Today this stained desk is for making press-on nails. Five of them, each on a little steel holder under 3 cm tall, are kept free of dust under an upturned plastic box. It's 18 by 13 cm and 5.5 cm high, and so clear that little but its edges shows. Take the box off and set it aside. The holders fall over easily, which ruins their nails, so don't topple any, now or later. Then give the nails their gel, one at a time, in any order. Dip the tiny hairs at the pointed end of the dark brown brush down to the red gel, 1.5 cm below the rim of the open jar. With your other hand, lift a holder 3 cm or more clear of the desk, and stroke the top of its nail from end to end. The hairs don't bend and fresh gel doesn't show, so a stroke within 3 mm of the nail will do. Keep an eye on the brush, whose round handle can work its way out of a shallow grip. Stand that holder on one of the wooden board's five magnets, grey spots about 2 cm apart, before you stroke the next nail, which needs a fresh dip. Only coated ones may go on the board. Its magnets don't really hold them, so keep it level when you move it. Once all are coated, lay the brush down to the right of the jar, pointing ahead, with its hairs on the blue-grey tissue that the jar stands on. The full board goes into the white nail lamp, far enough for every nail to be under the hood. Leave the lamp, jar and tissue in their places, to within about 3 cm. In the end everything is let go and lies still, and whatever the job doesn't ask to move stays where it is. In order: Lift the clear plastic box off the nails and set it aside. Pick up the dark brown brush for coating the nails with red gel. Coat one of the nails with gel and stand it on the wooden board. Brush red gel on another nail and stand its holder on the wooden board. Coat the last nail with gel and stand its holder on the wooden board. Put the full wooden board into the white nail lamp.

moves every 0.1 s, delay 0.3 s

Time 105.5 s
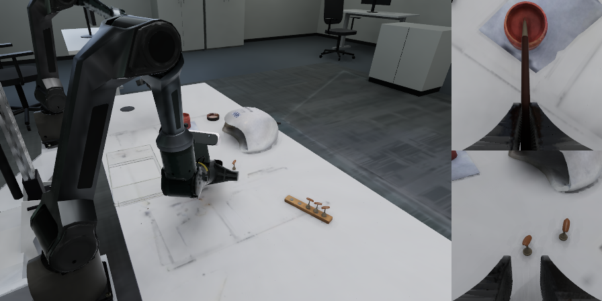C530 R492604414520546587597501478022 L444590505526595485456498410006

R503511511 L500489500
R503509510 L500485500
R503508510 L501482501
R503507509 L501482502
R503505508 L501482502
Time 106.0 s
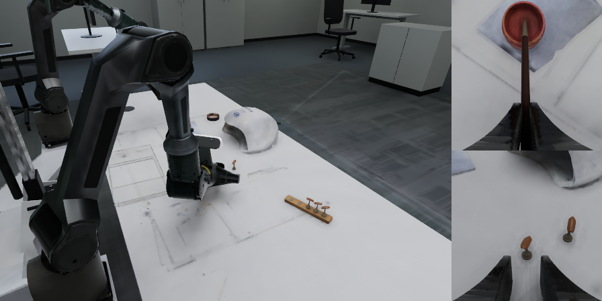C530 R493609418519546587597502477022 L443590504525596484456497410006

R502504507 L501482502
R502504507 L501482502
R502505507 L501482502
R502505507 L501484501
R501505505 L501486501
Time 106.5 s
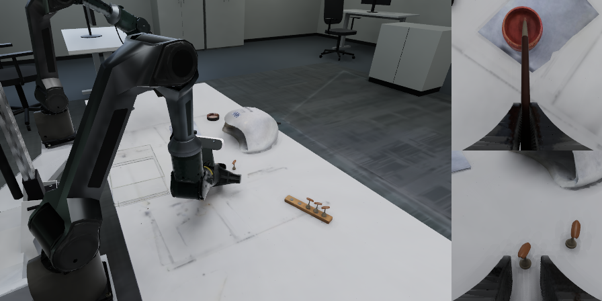C530 R494612422519546587597501477022 L443586504525596484455497411006

R501504503 L501488501
R500503501 L501490502
R500502500 L501490502
L501490502
L501492501
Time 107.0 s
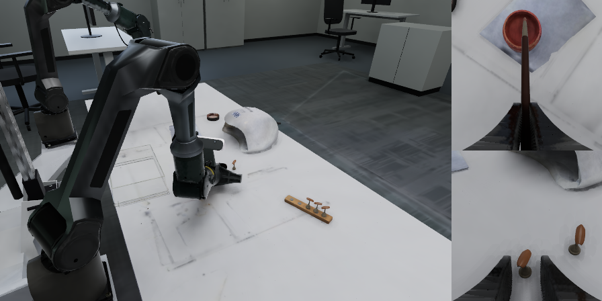C530 R494613424519545587597501478022 L443584504525596484455497411006

L501495501
L500498500
hold
hold
hold
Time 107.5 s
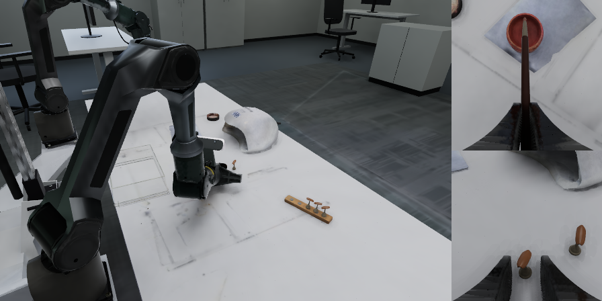C530 R494613425519545587597501478022 L444582504526596485455498411006

R500502500
R500502500
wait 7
R500501500500500500492 L501500499
R500501500500500500492 L501499498
R499500499500500500490 L504498495
R499500499500500500494 L506498492500501500494
R499501499500500500495 L514497481500503500494
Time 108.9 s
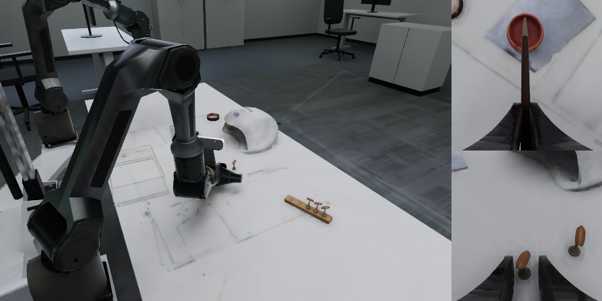C530 R495613425520545587597500478017 L444582504526596485455498411006

L522497473500505499494
L526497470500506499494
R499499499 L528496470500506499494
R499497499 L530495470501506499494
R499496499 L530497469501506499494
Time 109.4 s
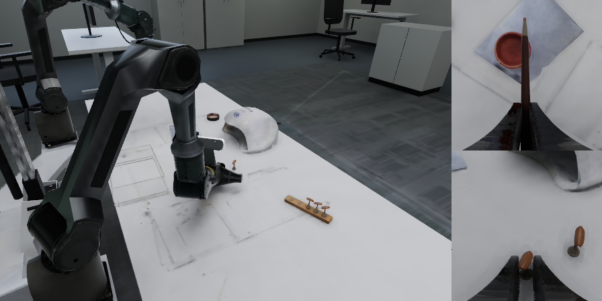C530 R495613425520545587597500478010 L448581497524596483451497413006

R499496499 L523500478500504500494
R499489499 L523502479500504500494
R499482500 L526501476500505500494
R500476501 L529501472501506500494
R501477502 L523501477500505500494
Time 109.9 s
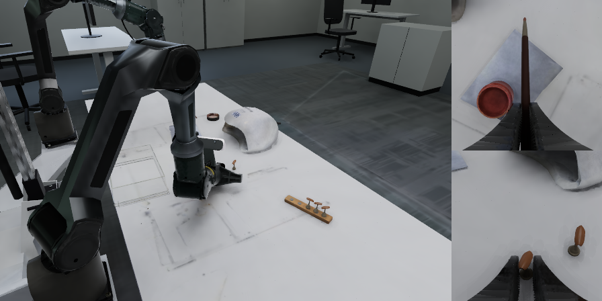C530 R495613425520546587597500478010 L459579484523595481443498418006

R500479503501502498491 L522501477500504500494
R499479504500504497491 L524501475500505500494
R500478504500505496491 L528500471500506500494
R503480503501505496491 L521501476500505500494
R503485504500508495491 L521501476500505501494
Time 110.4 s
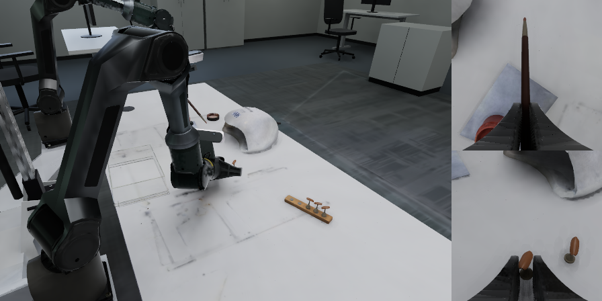C530 R494608424521547586597500476010 L469579474523595480437499422006

R502487505500510493491 L523502473500505501494
R502488506499512492491 L526501471500505501494
R504488504500510494491 L520502476500504501494
R504489505500511493491 L514504478500503501494
R504489505500511493491 L510506480
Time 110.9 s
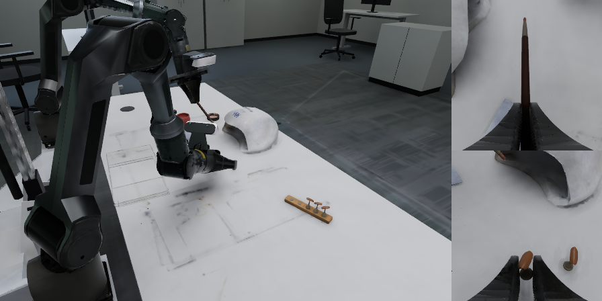C530 R493605426532548582594493468010 L479578462521595479431500428006

R503488506500511492491 L509507482500502501494
R505488506501509494491 L508507485
R505487506502507495491 L503506488
R505488506502505496491 L499505491
R504489507502504496491 L497505493
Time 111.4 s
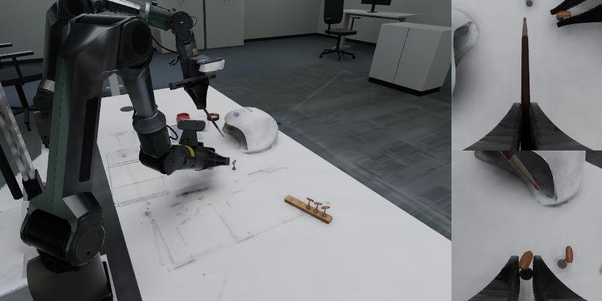C530 R493604427547548574588484455010 L483579453519596478428499431006

R504489507502504496491 L496505494
R503490506503503497491 L498502496
R503491505503502498491 L498501496
R503491505503501498491 L497501496
R503490506503501498491 L497501496
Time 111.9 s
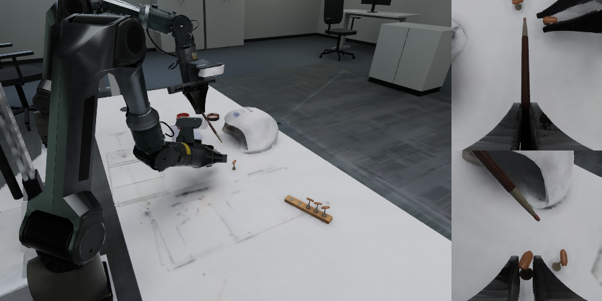C530 R494603427553547570584479450010 L482581449517596477427497432006

R503490506504500498491 L499501498
R503491505503500499491
R502493503
R502495502
R501496501
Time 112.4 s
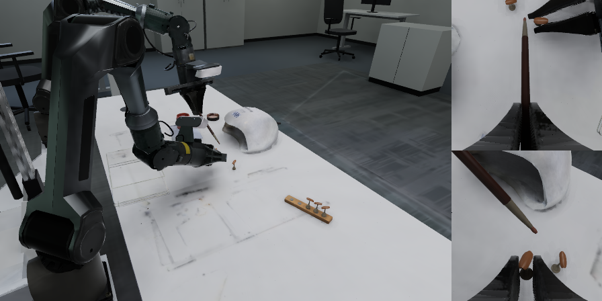C530 R494603428555547570583479449010 L481581448518596477427497432006

R501496501
R500497501
hold
hold
hold
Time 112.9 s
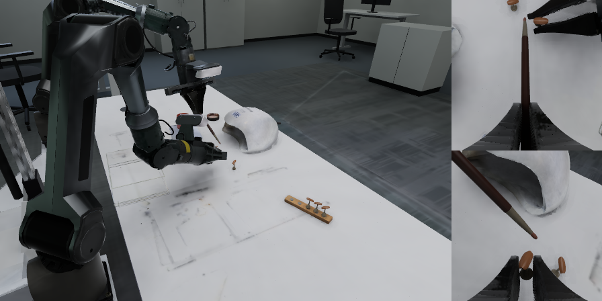C530 R494602429555545570583479449010 L481581448518596478427498431006

hold
L497499499
L494499498
L493500496
L493501496
L494501496
L495500496
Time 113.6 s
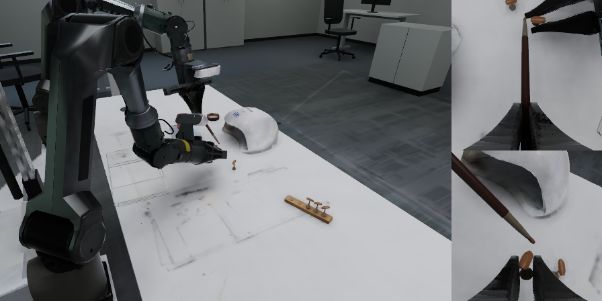C530 R494601429555545571583479449010 L480581447519596478427498431006

L495499496
L494499496
L494499496
L495500496
L495500496
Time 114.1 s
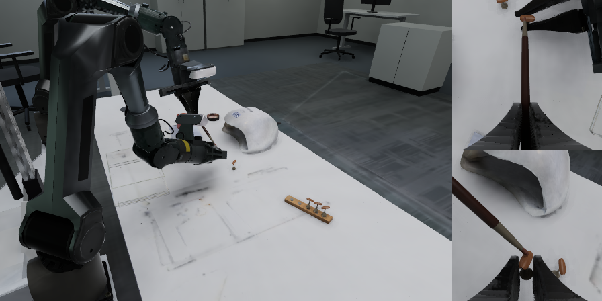C530 R494601429555545570583479449010 L477581446519596478427498431006

L495500496
L496500497
hold
hold
hold
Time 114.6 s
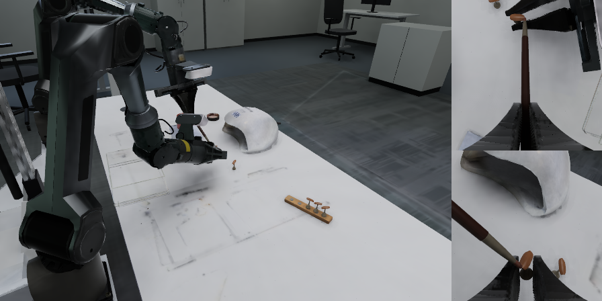C530 R494601429555545570583479449010 L475580444519596478427498431006

hold
L500498502
L499496504
L490494513
L482492521
R503501497501502500491 L476495532500498501494
R505501495501504500491 L475499536499496501494
R507500493501505500491 L475501537499496501494
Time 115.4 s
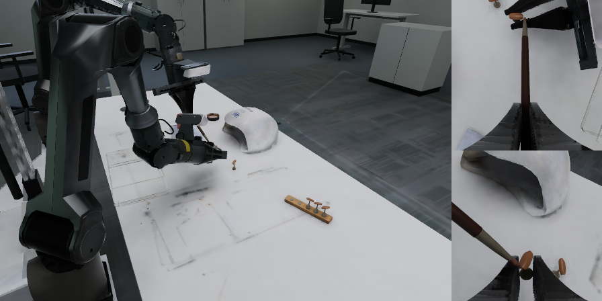C530 R494601429555545570583479449010 L473579445520596478428499431006

R506501493501505500491 L483501524
R510501488502508500491 L486502525499497501494
R515501482502511501491 L485503530499495501494
R518502477503514501491 L482504537499493501494
R515503480502512501491 L486503528499495500494
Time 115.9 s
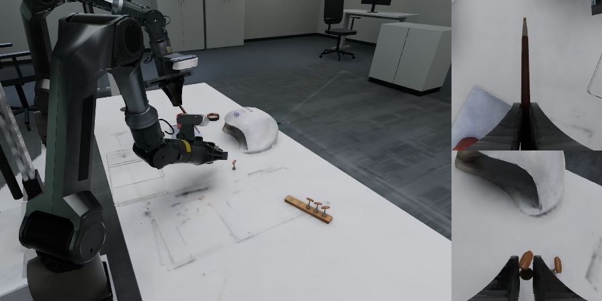C530 R495601428556545569582480447010 L465578458520596480431499428006

R517502479502513501491 L486502528499495500494
R519504476502514502491 L486502531499495500494
R521504473502516502491 L484503537499494500494
R517504477502513501491 L487503528499496500494
R517504477502513501491 L486503528498495500494
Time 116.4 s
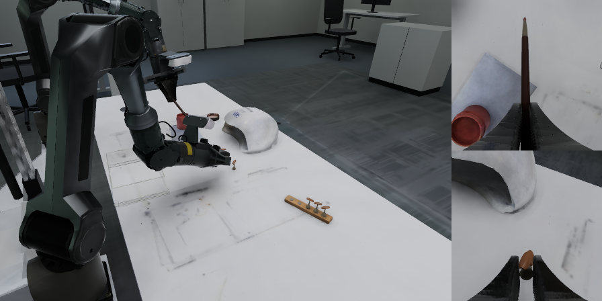C530 R500601423564544563575482436010 L459579470521596481437499422006

R518504475502514501491 L484503531498495500494
R520505472502515502491 L482503536498494500494
R516506476501513501491 L486503527498496500494
R517506475501513501491 L485504526498495501494
R518506474501515501491 L484506529498495501494
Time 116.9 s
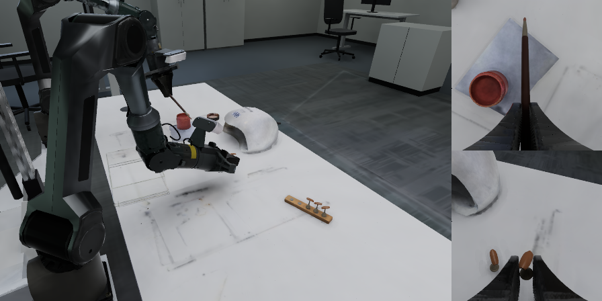C530 R507600416574543552562487423010 L453580486524596484445500416006

R521506471502517502491 L481507534497494501494
R525506467502520502491 L483508530497495502494
R529506464503523502491 L487506525497496501494
R530506463504523502491 L494503514498498500494
R528507464504522502491 L498501507
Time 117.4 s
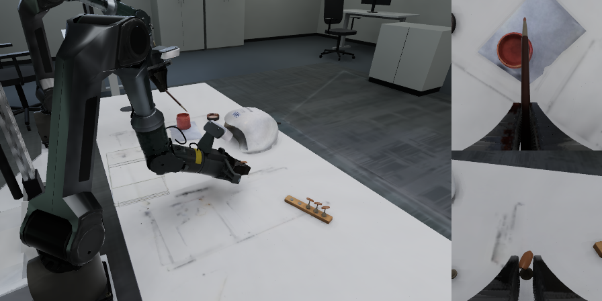C530 R513601408580543541549490414010 L447580498526596487452501412006

R522506471503518501491 L501501502
R518506476502515501491
R515505479501513501491
R513505480500511501491
R510506482500510501491
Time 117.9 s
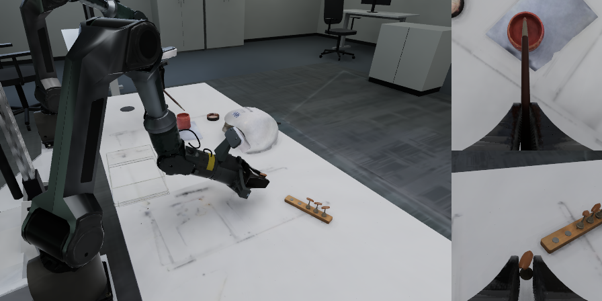C530 R524602396588545518522497402010 L443582504526596487455500410006

R508507485500508501491
R506507487499506501491
R506506488499506501491
R506506488499506501491
R506507488499506501491
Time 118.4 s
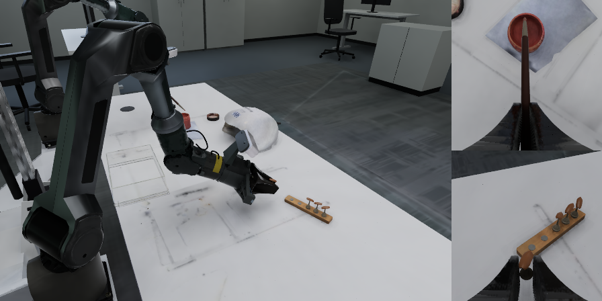C530 R529603391589545508510500400010 L444582505526595486455499411006

R505507489499505501491
R503506491499504501491
R501506493499503501491
R500506494
R500506494
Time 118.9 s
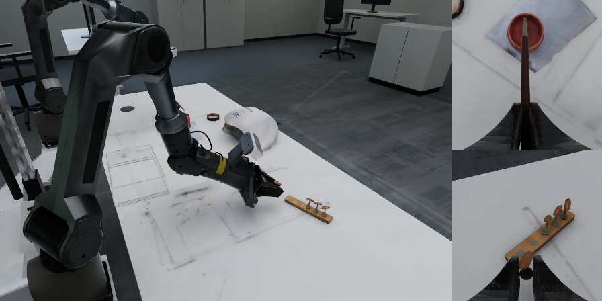C530 R531603388589545504504501400010 L444582505526595486455499411006

R500506495
R500505495
R500502497
hold
hold
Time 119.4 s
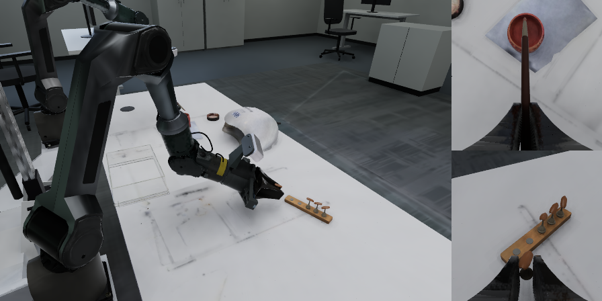C530 R531604387589545502502500400010 L444582505526595486455499411006

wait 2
R506502500
R511504500
R518507501
R521508504
R520508505
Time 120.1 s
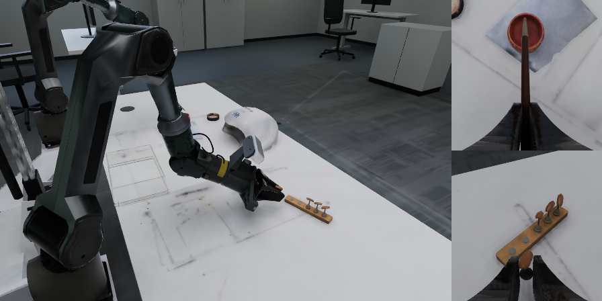C530 R532605386589546501501500400010 L444582505526595486455499411006

R512505505
R509504505
R509504505
R509504505
R509504505
